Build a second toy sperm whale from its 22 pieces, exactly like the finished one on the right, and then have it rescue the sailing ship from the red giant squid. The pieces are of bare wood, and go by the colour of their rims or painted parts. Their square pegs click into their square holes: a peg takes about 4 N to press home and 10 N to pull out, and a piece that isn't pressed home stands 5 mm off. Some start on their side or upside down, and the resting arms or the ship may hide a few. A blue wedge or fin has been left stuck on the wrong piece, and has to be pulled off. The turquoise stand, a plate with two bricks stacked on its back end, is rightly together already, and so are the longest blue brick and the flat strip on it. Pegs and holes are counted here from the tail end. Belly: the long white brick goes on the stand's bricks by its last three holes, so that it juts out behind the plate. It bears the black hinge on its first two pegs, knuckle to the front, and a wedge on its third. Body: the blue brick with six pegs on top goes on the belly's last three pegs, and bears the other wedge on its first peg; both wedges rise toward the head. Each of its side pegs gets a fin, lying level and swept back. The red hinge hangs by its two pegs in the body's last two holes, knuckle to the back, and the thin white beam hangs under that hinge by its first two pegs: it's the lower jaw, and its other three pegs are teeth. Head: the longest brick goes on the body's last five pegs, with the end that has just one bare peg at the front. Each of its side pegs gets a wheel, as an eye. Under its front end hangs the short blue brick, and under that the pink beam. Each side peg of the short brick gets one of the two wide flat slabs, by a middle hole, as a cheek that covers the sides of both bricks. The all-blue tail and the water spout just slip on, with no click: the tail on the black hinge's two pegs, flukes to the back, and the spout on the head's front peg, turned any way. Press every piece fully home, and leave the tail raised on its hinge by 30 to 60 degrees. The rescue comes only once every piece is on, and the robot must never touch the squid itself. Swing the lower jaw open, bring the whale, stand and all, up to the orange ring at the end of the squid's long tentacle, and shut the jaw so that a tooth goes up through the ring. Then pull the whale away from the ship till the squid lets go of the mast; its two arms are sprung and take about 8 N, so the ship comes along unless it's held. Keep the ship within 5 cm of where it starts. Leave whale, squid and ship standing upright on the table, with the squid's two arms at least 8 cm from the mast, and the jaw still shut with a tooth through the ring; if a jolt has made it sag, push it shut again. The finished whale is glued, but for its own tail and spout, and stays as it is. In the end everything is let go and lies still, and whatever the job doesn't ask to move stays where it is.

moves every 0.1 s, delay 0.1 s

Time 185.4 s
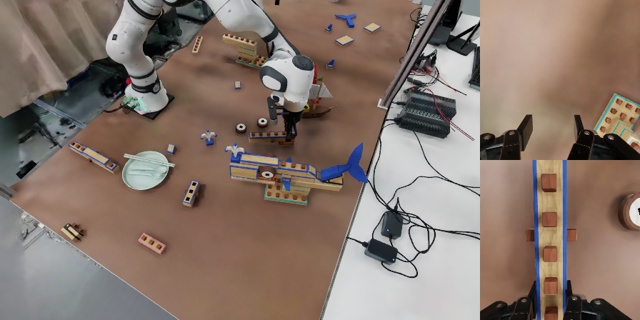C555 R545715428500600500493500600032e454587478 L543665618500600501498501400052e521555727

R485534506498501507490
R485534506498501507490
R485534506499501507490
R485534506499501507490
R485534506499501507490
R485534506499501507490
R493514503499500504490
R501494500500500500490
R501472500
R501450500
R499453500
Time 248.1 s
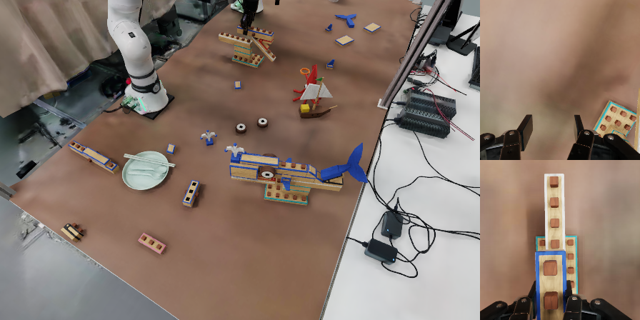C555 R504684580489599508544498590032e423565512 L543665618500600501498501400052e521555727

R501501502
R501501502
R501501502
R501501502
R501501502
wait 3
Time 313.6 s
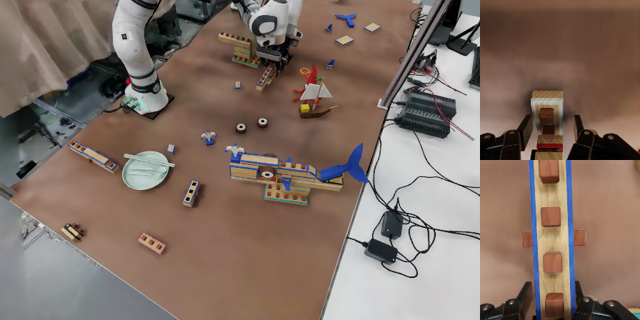C555 R537718538500600499411501545052e447581507 L542722550477585453590500457052e520588655

hold
hold
R498500499
R497500498
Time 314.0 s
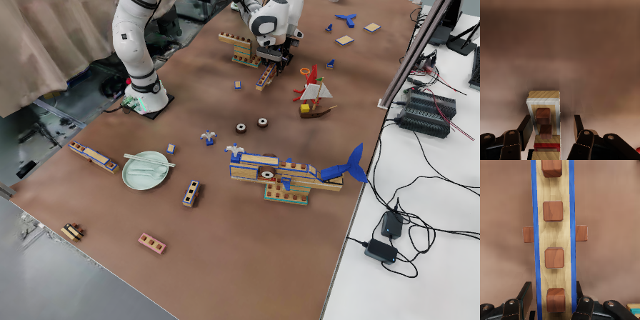C555 R537718539500600500410500544052e447581507 L543722549477585453590500456052e521588655

R497500498
R498499498
R498499499
R499498500
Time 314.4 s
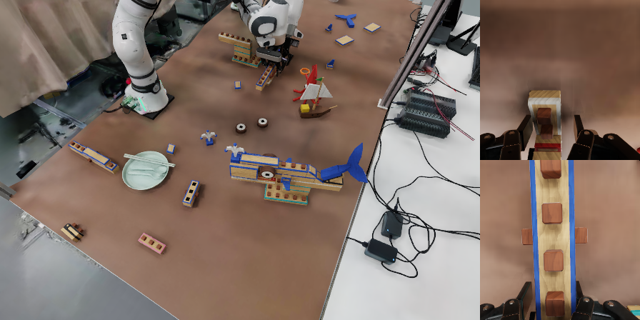C555 R537719539500600500410500544052e447580507 L542722549477585453590500456052e521588655

R499498500
R499498500
R499498500
R499498500
R499498500
R499498500
R499498500
R499498500
R499499500
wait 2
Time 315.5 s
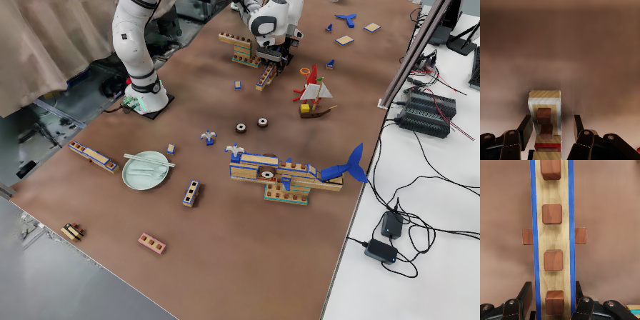C555 R537718539500600500410500544052e447580507 L542722549477585452590500456052e521588655

hold
R497502501 L497499502
R495503501 L495499503
R494503502 L494499504
R496502502 L495499504
R498501503 L497500505
R500500503500500500460 L499500505500500499460
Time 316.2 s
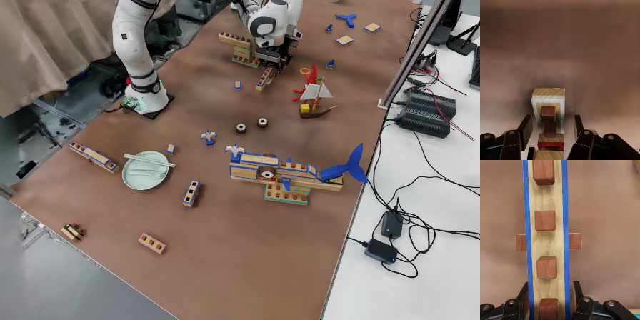C555 R535719538500600500410500544052e447580507 L541722549476585452590501456052e520588655

R500499503500500500460 L500500505500500499460
R500500503500500500460 L500500505500500499460
R500500502500500500463 L500500505501500499464
R500500502500500500463 L500500505501500499468
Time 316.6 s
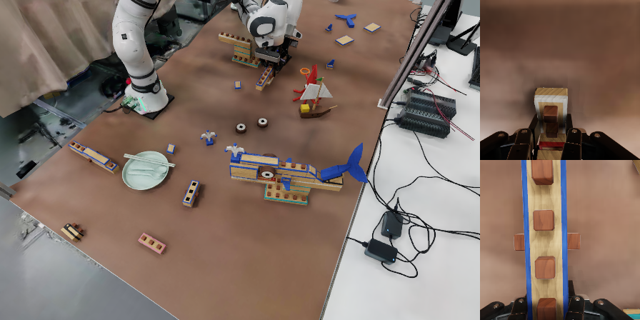C555 R535719538500600500410500544037e447580507 L541722549476585452590501457032e520588655

R500500502500500500463 L500500505501500499468
R500500502 L500500505501500499469
R500500502 L500500505
L500500505
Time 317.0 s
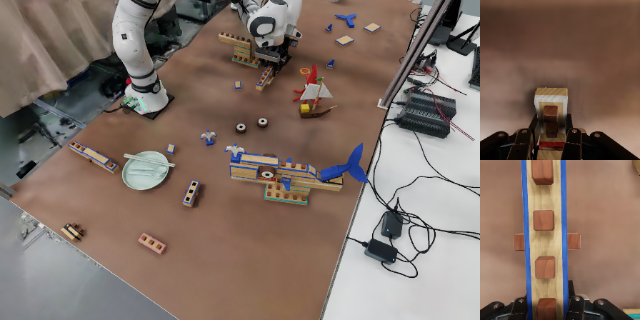C555 R535719539500600500410500544037e447580507 L541722549477585452590500457032e520588655

L500500504
L500500503
L500500502
R501500498
